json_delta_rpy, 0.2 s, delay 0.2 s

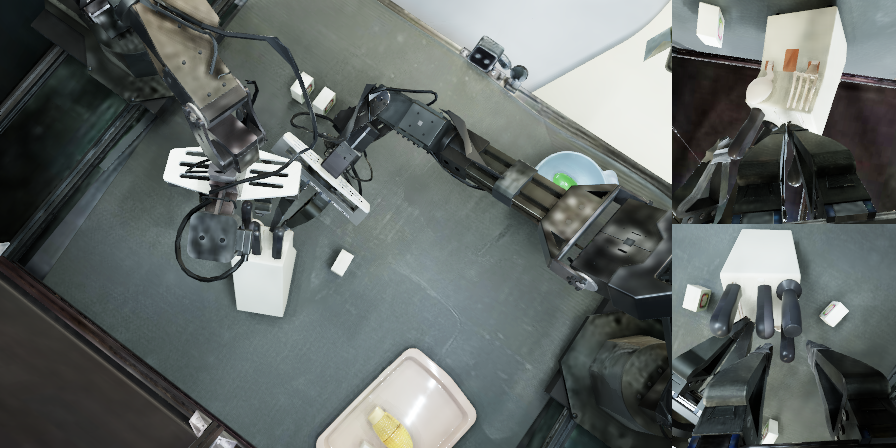R 135 -137 152, 27 12 -96, 48 -88 3, 29. L 131 -90 126, 90 -16 -41, 7 97 -23, 0. Camera 159 27 763, -12 -8 -99, -58 81 0

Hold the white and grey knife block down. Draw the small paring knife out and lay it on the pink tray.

{"right": {"position": {"x": 0.3, "y": 0.2, "z": -0.4}, "grip": 0.47}, "left": {"position": {"x": -0.2, "y": 0.0, "z": 0.3}}}
